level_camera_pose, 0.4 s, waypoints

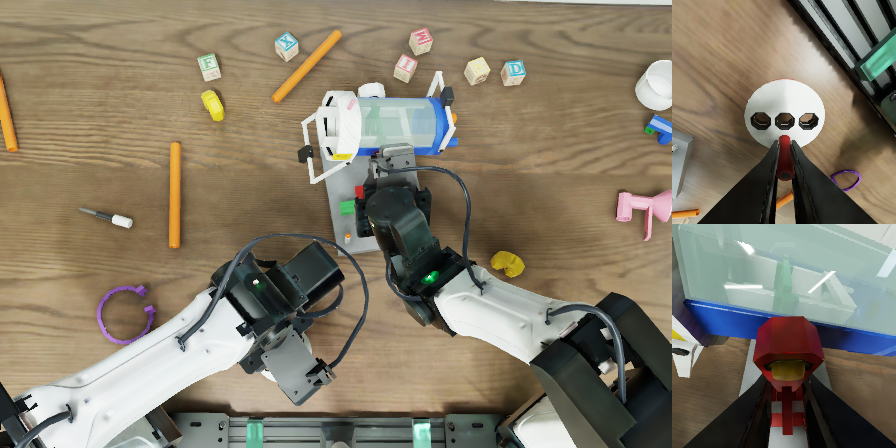R 93 755 327, -12 49 86, 99 -2 15, 27. L -59 783 94, 1 100 -1, -76 0 -65, 13. Camera 856, 3 95 32, 100 -4 0
R523689332488549586599498515027 L485696273501600499424500435013

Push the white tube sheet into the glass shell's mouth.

R523689332488549586599498515000 L480689279512598483465488407000
